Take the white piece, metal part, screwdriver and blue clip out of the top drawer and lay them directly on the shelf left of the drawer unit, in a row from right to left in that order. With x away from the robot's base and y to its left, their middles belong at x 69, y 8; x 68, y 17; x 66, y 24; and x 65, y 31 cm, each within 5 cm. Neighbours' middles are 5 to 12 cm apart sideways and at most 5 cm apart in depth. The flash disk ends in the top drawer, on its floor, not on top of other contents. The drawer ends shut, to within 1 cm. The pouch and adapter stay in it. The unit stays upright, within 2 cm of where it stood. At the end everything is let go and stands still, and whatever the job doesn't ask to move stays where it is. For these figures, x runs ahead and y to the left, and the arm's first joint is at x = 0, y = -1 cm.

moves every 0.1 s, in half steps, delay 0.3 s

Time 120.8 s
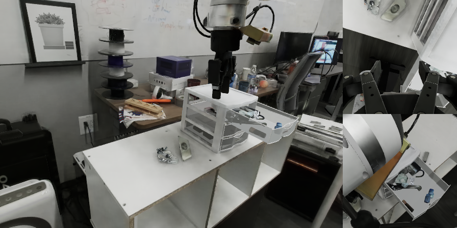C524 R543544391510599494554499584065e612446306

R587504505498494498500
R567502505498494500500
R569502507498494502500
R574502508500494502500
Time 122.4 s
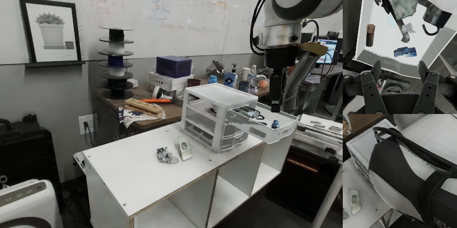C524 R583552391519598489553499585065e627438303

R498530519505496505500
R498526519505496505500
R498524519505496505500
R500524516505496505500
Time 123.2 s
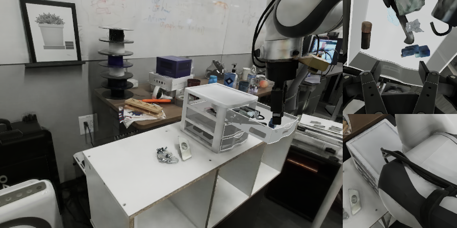C524 R585560389519598490552499585065e626439303

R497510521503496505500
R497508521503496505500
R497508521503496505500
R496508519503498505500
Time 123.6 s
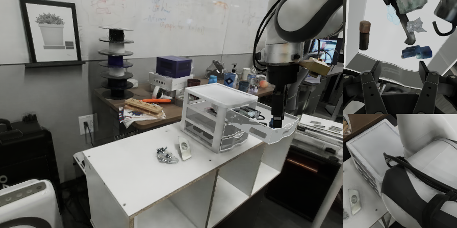C524 R586562388518598490552499585065e626439303

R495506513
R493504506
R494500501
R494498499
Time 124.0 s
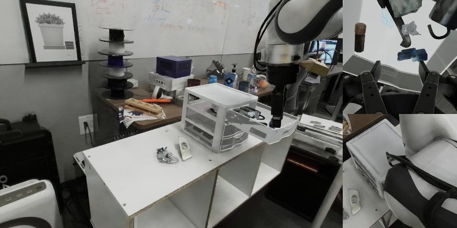C524 R586562390517598492551498586065e626439304

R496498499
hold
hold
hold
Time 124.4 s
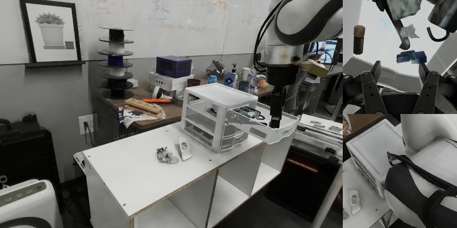C524 R585563391516598492551499586065e626439304

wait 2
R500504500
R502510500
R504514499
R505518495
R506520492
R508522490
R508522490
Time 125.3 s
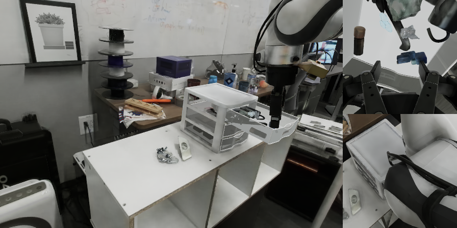C524 R585563391516598492551499586065e626439304

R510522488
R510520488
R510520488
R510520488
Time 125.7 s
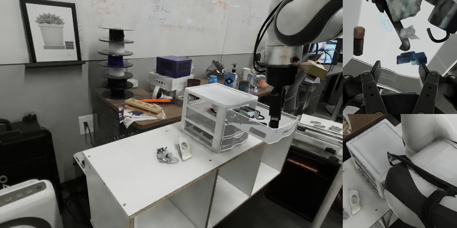C524 R585563391516598492551499586065e626439304

R510520488
R510520488
R510520488
R510498488
R510474488
R510440490
R510406492
R511412493500514498476
R511432495502528498476
R515462495503542495480
R513482493503550495489
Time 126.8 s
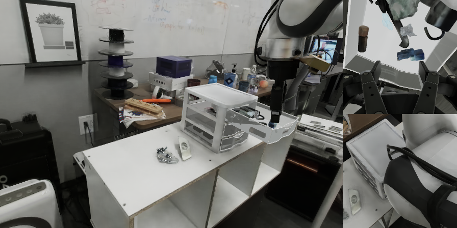C524 R584557392514599492552499586063e628438303

R510492492503554495500
R506492492503556497500
R505492493504556499500
R503492495506558501500
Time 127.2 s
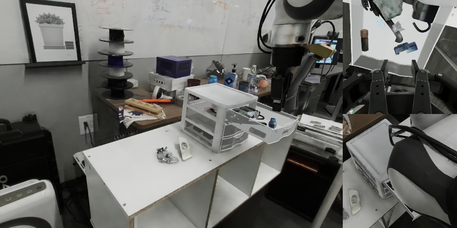C524 R585551393512599493566498575041e631437301

R502492498507558503500
R502492500507558503500
R502494498507558503500
R503496497507558503500
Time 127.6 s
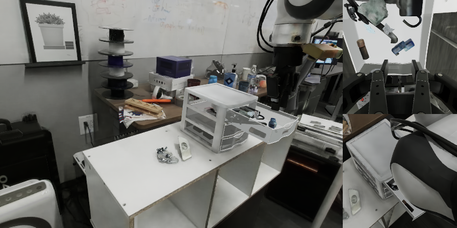C524 R586551394510599492583496555041e631437301

R503498495507558503500
R503500493507558503500
R502500491507558503500
R502500491507558503500
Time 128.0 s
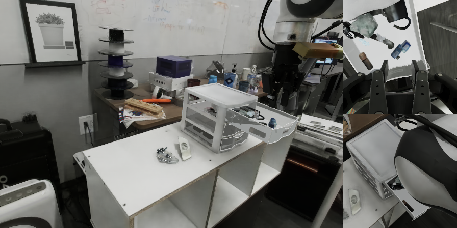C524 R585550396507600493595495531041e631437301

R504502491507558505500
R504502489507556505500
R504504489507556505500
R504506489507556503500
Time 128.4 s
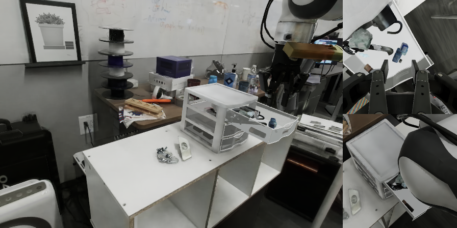C524 R585550398504600495600496504041e632437300

R503522487505540503500
R503534487502524502500
R503540487500514500500
R504540489500510500500
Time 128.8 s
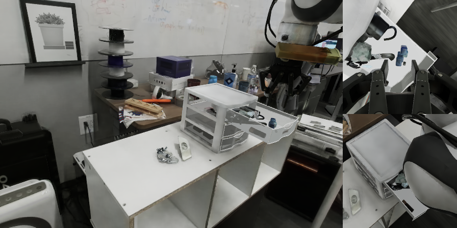C524 R585551399502600498598498478041e633436300

R503532493500508500500
R503530493500506498500
R503528493
R503528493
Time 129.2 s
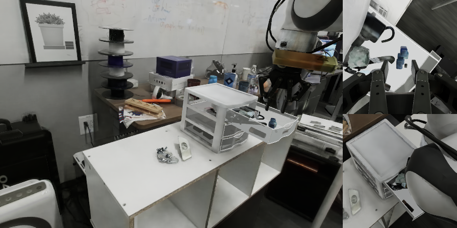C524 R586555398501600499596499473041e632437300

R503528493
R502528491
R502524491
R502518491
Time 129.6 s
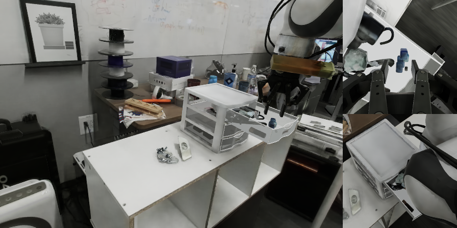C524 R586558398501600499596499472041e631437302

R502514491
R502510491
R502508491
R502508491
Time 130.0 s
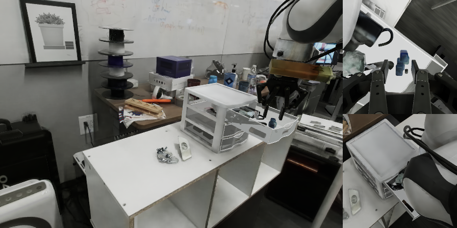C524 R586561398502600499596498472041e630438302

R502508491
R502506491
R501504494
R499502496
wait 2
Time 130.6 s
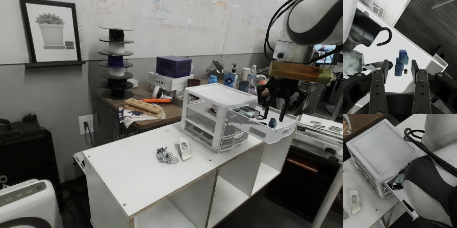C524 R586562398502600499596498471041e629438303

hold
hold
hold
hold
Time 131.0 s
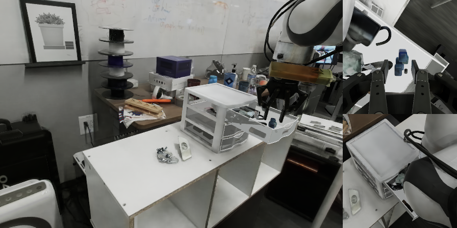C524 R586562397502600499595498470041e629438303

R500504500
R500510502
R498514502
R500520500
R502524498
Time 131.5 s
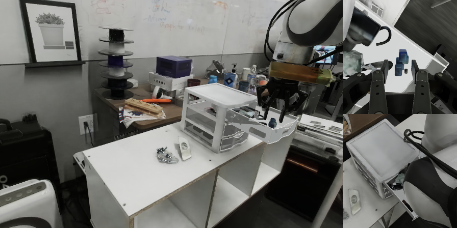C524 R586562397502600499595498470041e629438303

R501524496
R502518498
R500512500
R498508502
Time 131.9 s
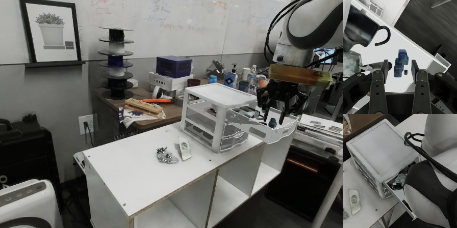C524 R586564397502600499595498470041e629438303

R498506502
R498506502
R498504502
hold
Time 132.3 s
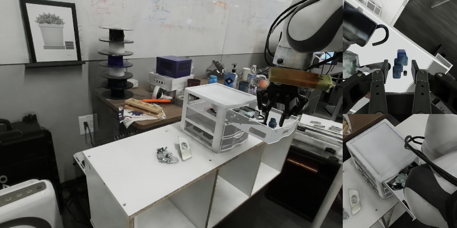C524 R586565397502600499595498470041e629438303

hold
hold
hold
hold
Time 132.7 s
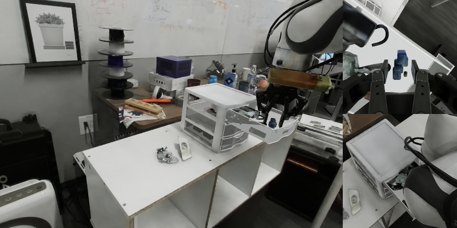C524 R586566396502600499595498470041e628438303

hold
hold
hold
R500500502500500500460
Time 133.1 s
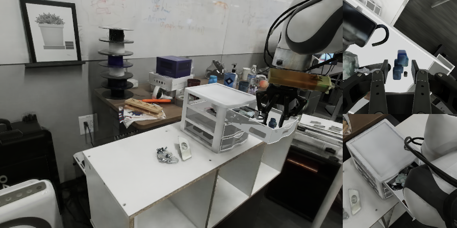C524 R586566397502600499595498470041e628438303

R502502500500500500460
R502502500500500500462
R502500500500500500472
R502500500500500500479
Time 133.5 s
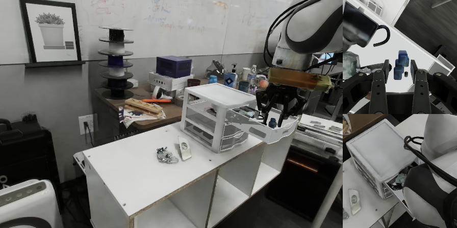C524 R586566397501600499596498470033e628438303

R502500500500500500479
R502500500500500500479
hold
R502484500
R502466500
R502436500
R503410495
R504388491
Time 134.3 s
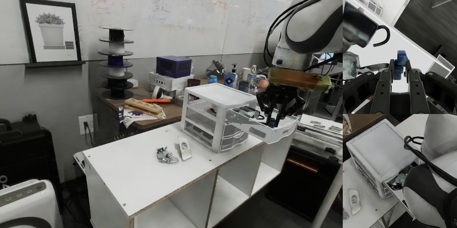C524 R586566397501600499596499471021e629438303

R505376487
R480396482497496497490
R454422480499490496490
R444450478499488494490
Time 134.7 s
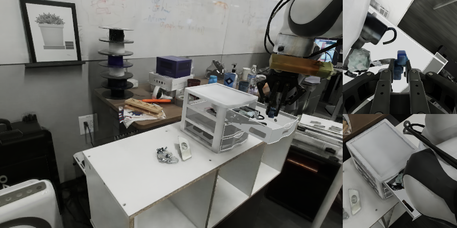C524 R584556399500600500596500472021e631437301

R427474477498484492490
R422488481498482492490
R414494484498480492490
R434498490498484492490
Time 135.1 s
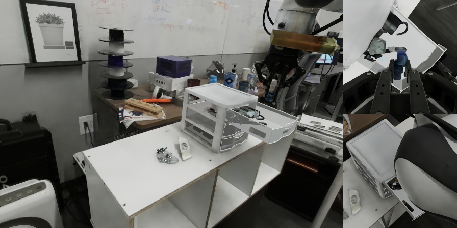C524 R577544397498600500597502477021e634436298

R430498491498484492490
R426498492497482495490
R413494489497480495490
R430494489497484495490
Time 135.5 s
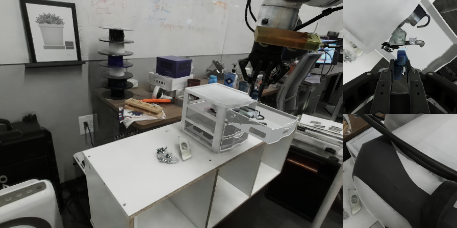C524 R565543395499600501599501486021e629437299

R427500486497482495490
R422504483497480495490
R413508479497478495490
R431506483497484495490
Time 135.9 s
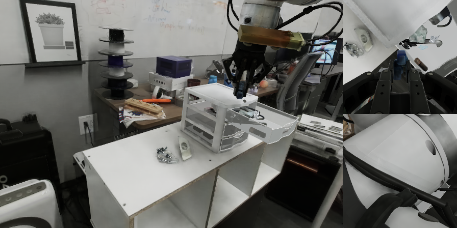C524 R554543394500600501600500495021e623439301

R429512477497482495490
R430518473497482497490
R423524466497478497490
R438518471497484497490
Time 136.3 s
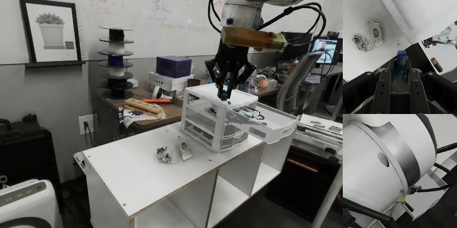C524 R542544392500600501600500506021e618442303

R436524469497482497490
R435528466497482497490
R428534461499480496490
R441528466500484498490
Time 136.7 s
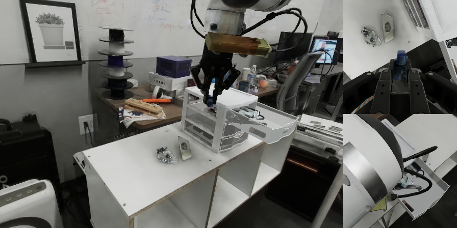C524 R532548387500600500599500515021e612444304

R437530467500482498490
R433532468502482500490
R425536466502480500490
R436530471502484500490
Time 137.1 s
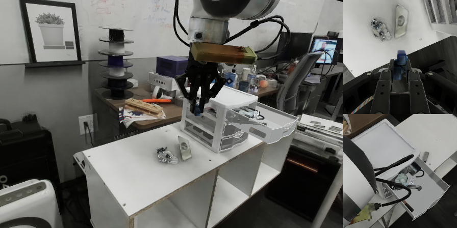C524 R523553381501600499597499525021e607447305

R432532470502482500490
R429534469502482500490
R422536464502480500490
R435530474502484500490
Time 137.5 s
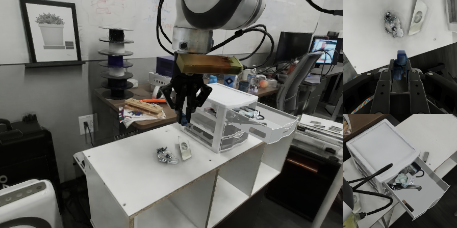C524 R514559376502600499594499534021e602451305

R432532472504482499490
R428534471504480499490
R421536467504478501490
R435530474504482499490
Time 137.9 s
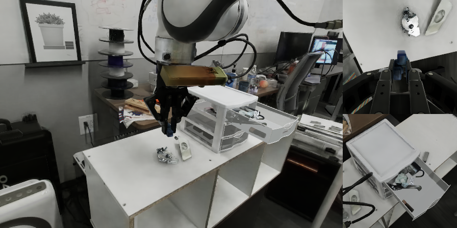C524 R505564370502600498591499542021e597455306

R435536476504482499490
R435542476504478499490
R428548471506476499490
R444536480506482499490
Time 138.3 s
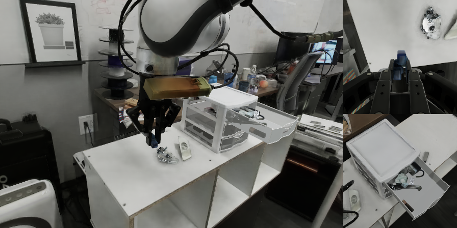C524 R495569365501600498586500551021e591461306

R454550488506488499490
R466558495506494499490
R473564500506496499490
R480550502506498499490
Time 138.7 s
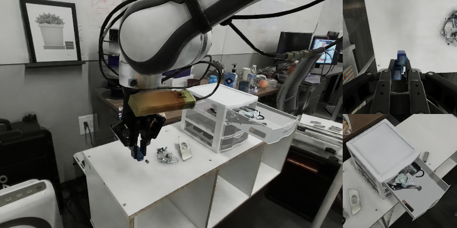C524 R487576360501600497581501559021e586467307

R484542502506498499490
R486532503506498499490
R488528503506498499490
R490526500506498499490
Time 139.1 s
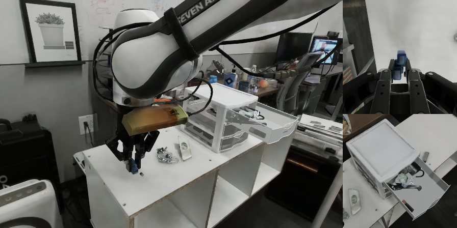C524 R485585359501600497580501560021e583472308

R490520500506498499490
R490518500506498499490
R490516500506498499490
R490516500506498499490
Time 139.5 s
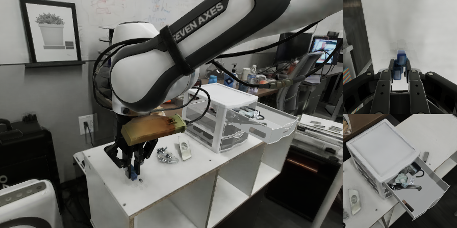C524 R485590359501600498580500560021e581475308

R492516500506498499490
R492512500506498501490
R492506500506498501490
R492502500
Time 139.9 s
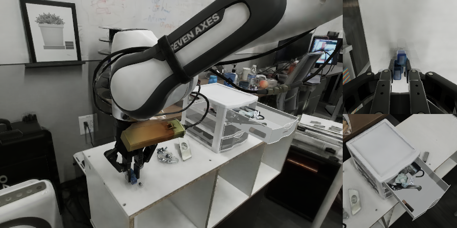C524 R484593359502600498580500560021e581477309

R494498499
R496498499
R496498499
hold
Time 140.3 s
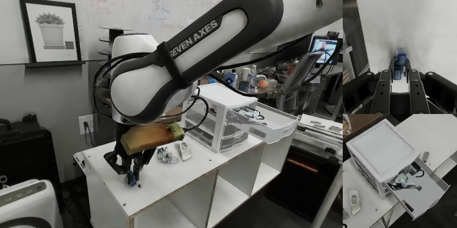C524 R484594359501600498580500560021e580478309

hold
hold
hold
R500500502500504498515
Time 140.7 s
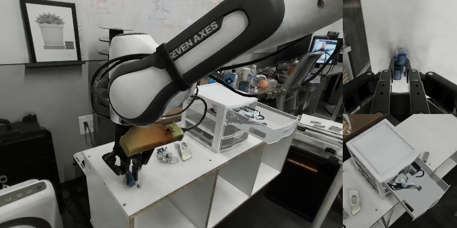C524 R483594359501600500579499562021e580478308

R500500502500502498515
R502500500500502498515
R502502500500500498508
hold
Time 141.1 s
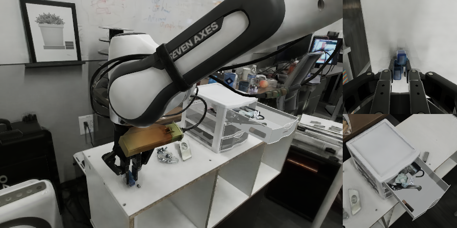C524 R483594359501600500579499561025e580478308

hold
hold
hold
hold
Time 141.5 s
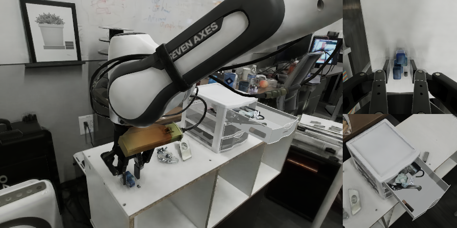C524 R483594359501600501580499561036e580478308

hold
hold
hold
hold
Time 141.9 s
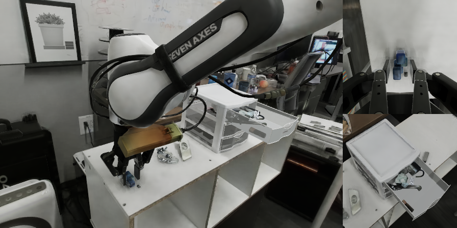C524 R483594359502600500580498561036e580478308

hold
R502476500
R502452500
R509416502
R517384502
R541378507500514500523
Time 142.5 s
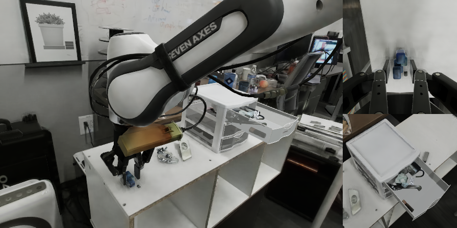C524 R483594359502600500579498561036e580477308

R562386511498528498523
R585412512498538498520
R598434509495542497511
R590456500494536499500
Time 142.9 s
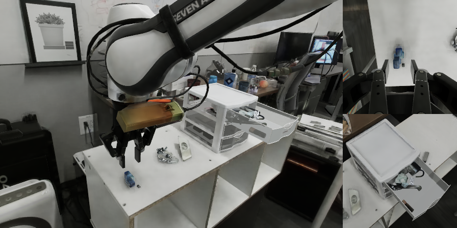C524 R483580362502600501581498558044e583472307

R592460498494538499500
R593458495492540502500
R585460493492536502500
R587456495492538502500
